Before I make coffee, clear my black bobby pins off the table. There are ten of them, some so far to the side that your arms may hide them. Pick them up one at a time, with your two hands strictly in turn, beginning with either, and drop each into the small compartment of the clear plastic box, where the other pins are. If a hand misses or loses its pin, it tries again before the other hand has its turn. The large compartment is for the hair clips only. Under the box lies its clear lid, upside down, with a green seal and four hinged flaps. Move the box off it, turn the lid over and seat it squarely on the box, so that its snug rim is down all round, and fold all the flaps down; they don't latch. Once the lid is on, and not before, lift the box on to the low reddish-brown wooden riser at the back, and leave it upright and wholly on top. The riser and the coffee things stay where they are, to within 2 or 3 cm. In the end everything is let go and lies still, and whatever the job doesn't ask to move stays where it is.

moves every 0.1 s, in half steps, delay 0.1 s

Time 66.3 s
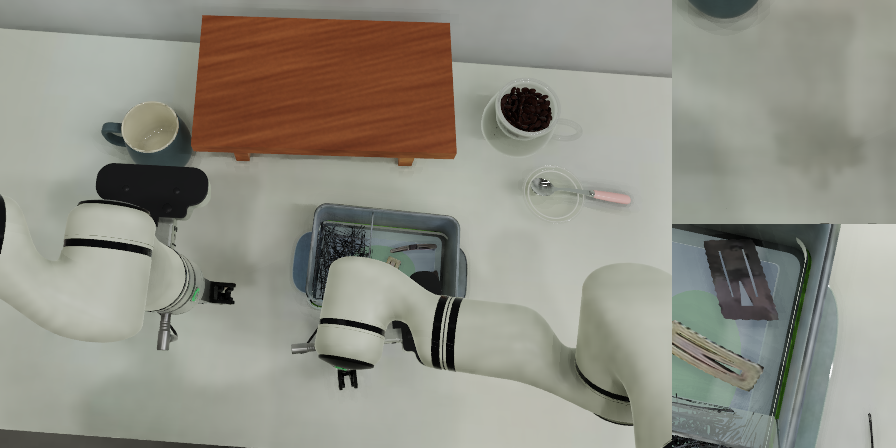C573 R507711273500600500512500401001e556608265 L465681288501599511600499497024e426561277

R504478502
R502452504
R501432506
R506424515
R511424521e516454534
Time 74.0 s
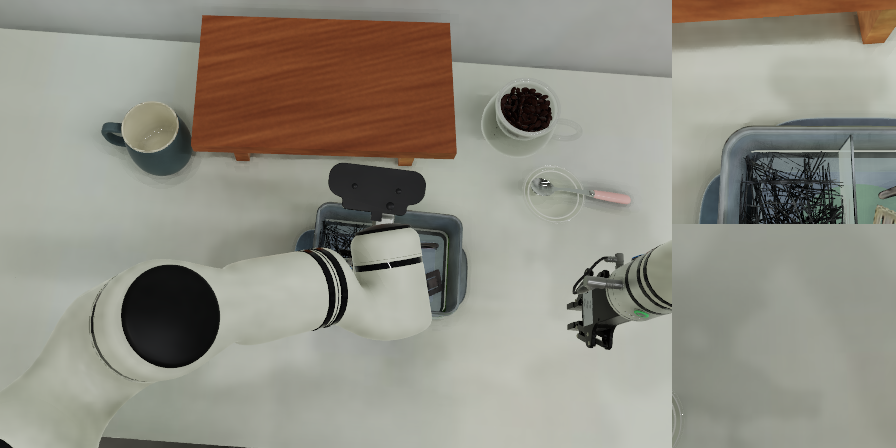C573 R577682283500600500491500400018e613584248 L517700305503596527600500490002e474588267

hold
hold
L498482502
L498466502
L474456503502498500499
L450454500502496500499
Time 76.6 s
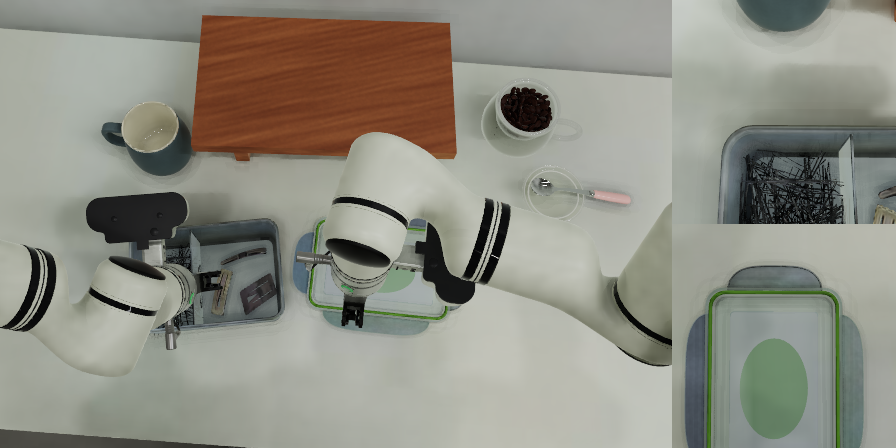C573 R509684289500600500491500400018e559597273 L457701298497596527599500511002e428578276

L502502496
L502502496
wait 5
R510518499 L500500500500500500529
R518536498 L500500500500500500529
R534564494 L500482500500500500523
R543584493 L500462500500500500506
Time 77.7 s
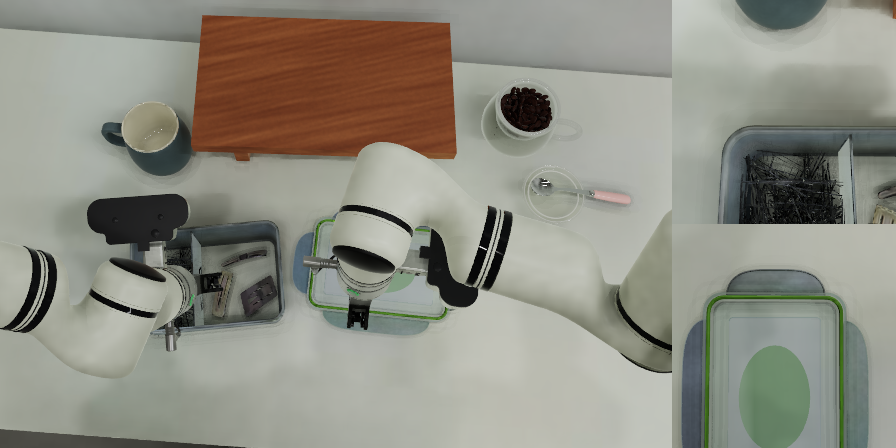C573 R513690289500600501492501400018e561600271 L458700296497596527599500510029e426576276

R541588491 L494432503506514499500
R529582492 L488412501512528499500
R511560495 L481420496522548497500
R503542494 L477434495528564495500
R496520496 L469448479528570495500
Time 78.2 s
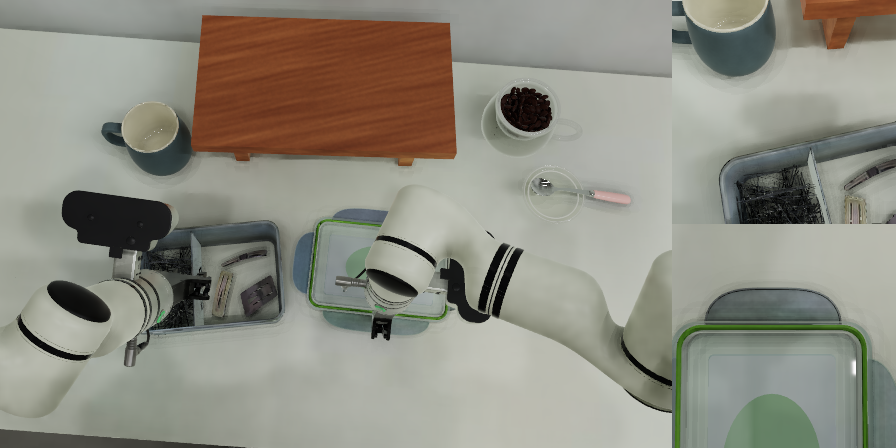C573 R519708288500600500491500400018e564607267 L457683294512592537597498475030e414566271

R500508496 L470450481528568495500
L467454478526566497500
L465454478526568497500
Re501490510 L465458478524562497500
Re501488510 L455470477522554501500
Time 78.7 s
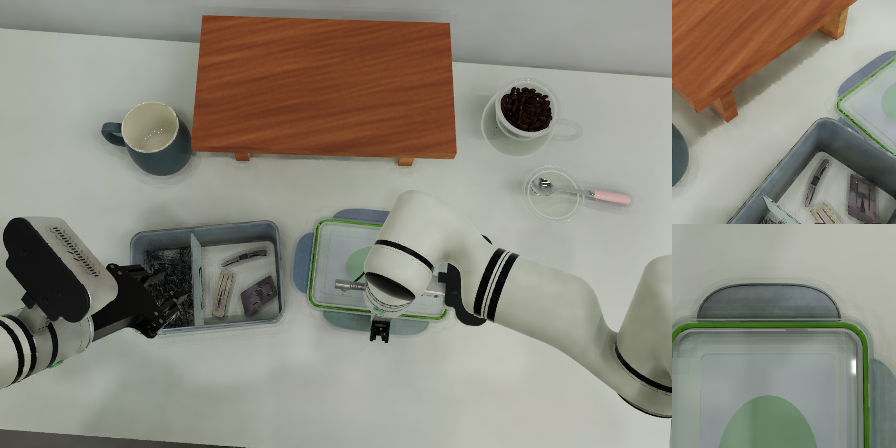C573 R519709288500600500491500400018e563607266 L455669290544579542562507422030e391561249

L461484474514538502500
L458504465504524504500
L479508472498512500500
L487514479
L499504494
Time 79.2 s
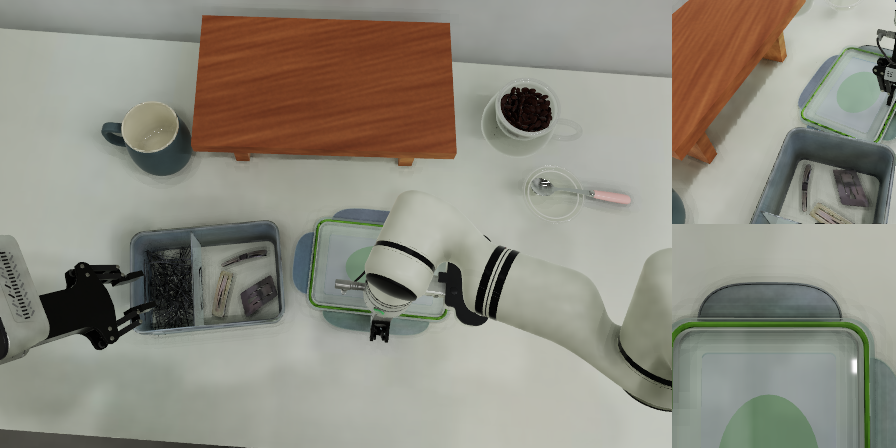C573 R519709288500600500491500400018e563606267 L450667286553577537544513411030e381565227

L498498504
hold
hold
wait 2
R500502500500502500495
R500502500500502500495
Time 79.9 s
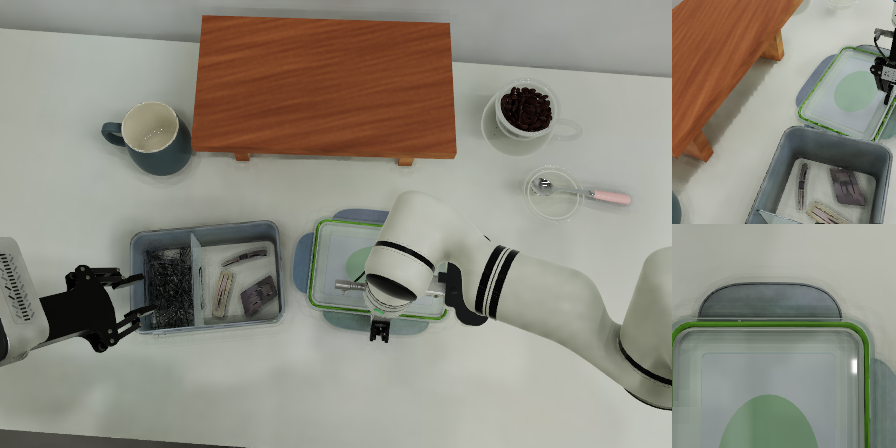C573 R519709288500600500491500400017e563606267 L450666286553576537544513411030e381565227

R500504500500500500492
R500504502500500500493
R500504502500500500495
R500502500500502500495
hold
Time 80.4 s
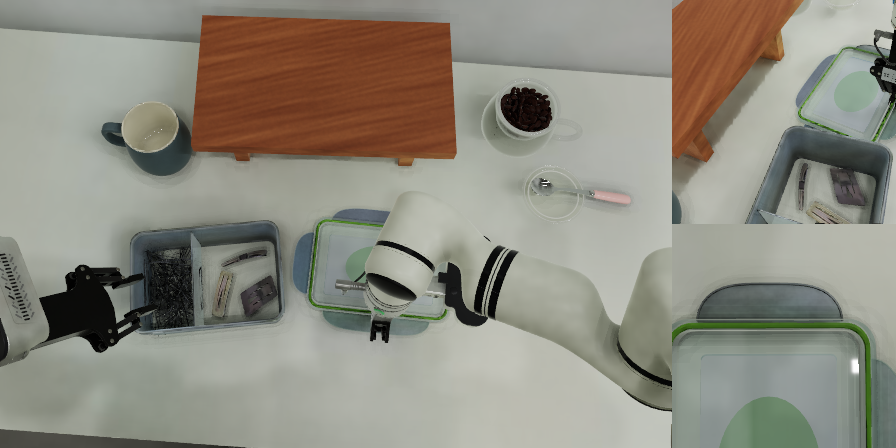C573 R519710288500600500490500400002e563606267 L450666286553576537544513411030e381565227

Re499494506
Re499492506
hold
R498500500500500500505
hold
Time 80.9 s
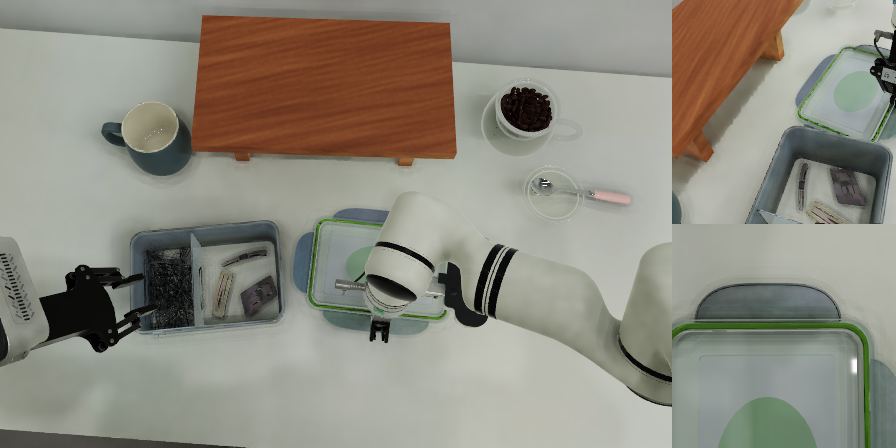C573 R519710288500600500490500400002e563605268 L450666286553576537544513411030e381565226

R498482500500500500490 L506500499506504501514
R500464500 L512498497514506502514
R501432506 L521496493519510504509
R505410507 L527498491521512504500
R505400511504478502499 L534492496529514503500
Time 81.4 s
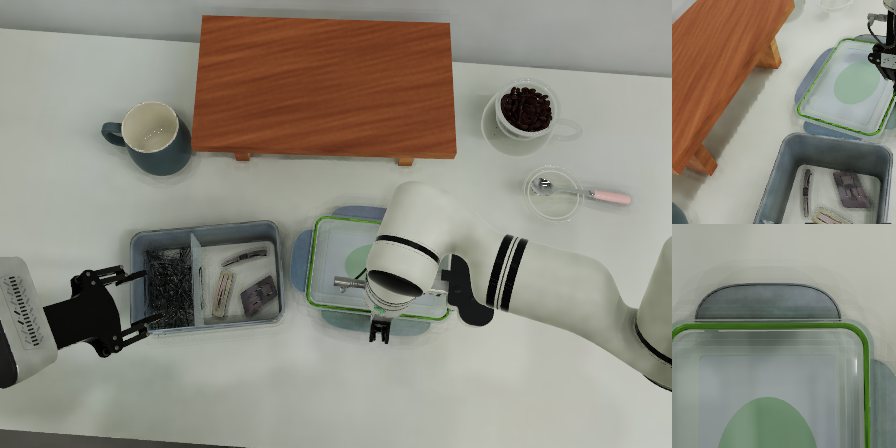C573 R518698287500600499490499401002e567600271 L453666286553573543536526411044e381568223

R508402515504458504499 L537494490532516502500
R510424519505444505499 L543494485535518504500
R513446521505434505499 L545494487539518503500e513574420
R512462519505430505499 L549492486541520503500e518576417
R506466519505432507499e525480503 L546502476539518503500e508534499
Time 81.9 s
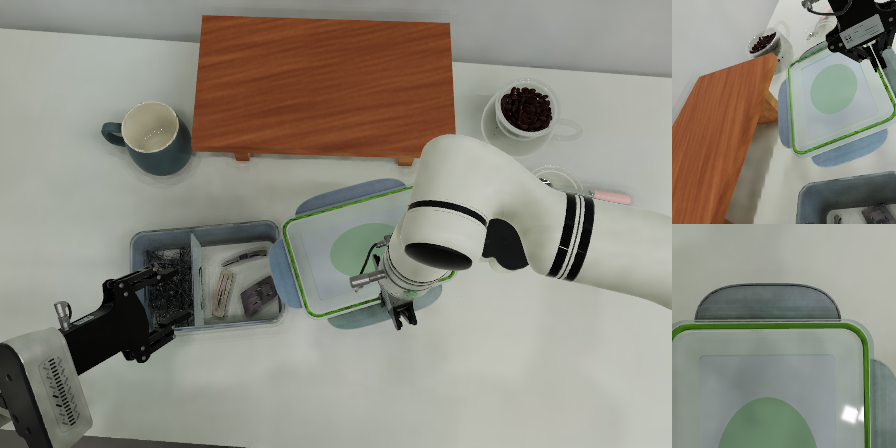C573 R520681289495600500543502410002e574590275 L462664284558560556518557420044e382579214

R506472517505432507499e524484499 L549490486543524503500
R512476513505432505499 L547474506551528506500
R510478513505432505499 L550482498547524505500
R508478515503432506499 L553488490543524505500
R508478515503434508499 L551486492543522503500
